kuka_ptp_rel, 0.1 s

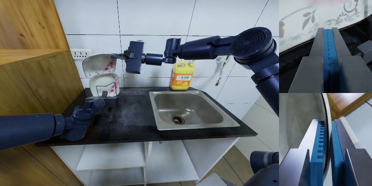R joints 33 79 110 49 -100 -53 19, 710 -110 470, 53 85 4, 49 -34 80, 5. L joints -32 108 49 -73 -50 31 -116, 712 -48 206, 84 -34 -41, -38 -93 0, 0. Torso joints 268. Base. Head -23 32. Camera 143 -29 572, 79 -33 -52, -38 -92 1

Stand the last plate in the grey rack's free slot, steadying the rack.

R: PTP_REL {A1 -0.08, A2 -0.04, A3 0.04, A4 -0.04, A5 -0.01, A6 -0.04, A7 0.00}
R: GRIP(0.0)
